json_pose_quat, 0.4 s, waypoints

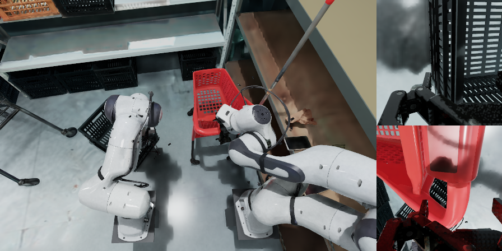R 318 -105 755, 28 30 -91, -94 -12 -33, 88. L 459 362 315, 7 21 -98, 53 82 21, 88. Camera -107 45 1639, 46 -2 -89, -2 -100 1
{"right": {"position": [0.318, -0.105, 0.755], "rotation": [0.208, -0.748, 0.630, -0.011], "gripper": 0.088}, "left": {"position": [0.459, 0.362, 0.315], "rotation": [0.003, 0.278, 0.954, 0.110], "gripper": 0.088}}

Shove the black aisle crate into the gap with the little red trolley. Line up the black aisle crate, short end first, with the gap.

{"right": {"position": [0.330, -0.089, 0.707], "rotation": [0.210, -0.748, 0.630, -0.011]}, "left": {"position": [0.461, 0.373, 0.262], "rotation": [0.006, 0.278, 0.954, 0.109]}}
